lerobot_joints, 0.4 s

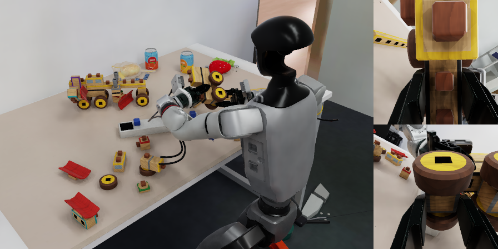R joints -23 -41 20 21 27 -47 48, 309 -84 110, 43 90 12, 73 -42 54, 31. L joints -68 23 -34 46 -76 46 -56, 344 -63 142, 5 -100 4, -60 0 80, 31. Camera -525 738 754, 65 -54 -54, -64 -77 -1
{"right_j1.pos": -22.8, "right_j2.pos": -41.1, "right_j3.pos": 20.2, "right_j4.pos": 21.4, "right_j5.pos": 27.3, "right_j6.pos": -46.7, "right_j7.pos": 47.8, "right_grip.pos": 37, "left_j1.pos": -67.9, "left_j2.pos": 22.6, "left_j3.pos": -34.2, "left_j4.pos": 46.2, "left_j5.pos": -75.5, "left_j6.pos": 46.2, "left_j7.pos": -56.0, "left_grip.pos": 38}

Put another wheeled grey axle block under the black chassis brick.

{"right_j1.pos": -23.0, "right_j2.pos": -41.0, "right_j3.pos": 20.2, "right_j4.pos": 21.7, "right_j5.pos": 27.4, "right_j6.pos": -46.8, "right_j7.pos": 48.0, "right_grip.pos": 25, "left_j1.pos": -67.2, "left_j2.pos": 23.2, "left_j3.pos": -33.7, "left_j4.pos": 45.0, "left_j5.pos": -75.8, "left_j6.pos": 45.9, "left_j7.pos": -54.9, "left_grip.pos": 21}
